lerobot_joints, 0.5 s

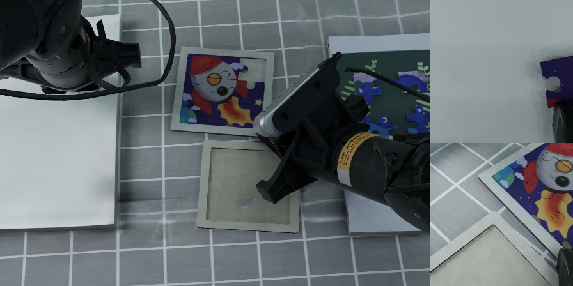R joints 37 113 -37 -17 -31 9, 319 -28 16, 54 55 -64, 71 -70 -1, 0. L joints -22 104 -66 9 40 -32, 375 177 43, 28 2 -96, 9 -100 0, 8. Camera -25 19 711, 43 2 -90, 1 -100 -2
{"right_j1.pos": 36.6, "right_j2.pos": 112.7, "right_j3.pos": -36.6, "right_j4.pos": -17.3, "right_j5.pos": -30.7, "right_j6.pos": 9.0, "right_grip.pos": 0, "left_j1.pos": -21.7, "left_j2.pos": 104.3, "left_j3.pos": -66.5, "left_j4.pos": 8.8, "left_j5.pos": 39.8, "left_j6.pos": -32.4, "left_grip.pos": 8}

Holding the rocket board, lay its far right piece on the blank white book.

{"right_j1.pos": 36.6, "right_j2.pos": 112.7, "right_j3.pos": -36.6, "right_j4.pos": -17.3, "right_j5.pos": -30.7, "right_j6.pos": 9.0, "right_grip.pos": 0, "left_j1.pos": -21.6, "left_j2.pos": 104.7, "left_j3.pos": -66.0, "left_j4.pos": 8.6, "left_j5.pos": 39.7, "left_j6.pos": -32.2, "left_grip.pos": 2}
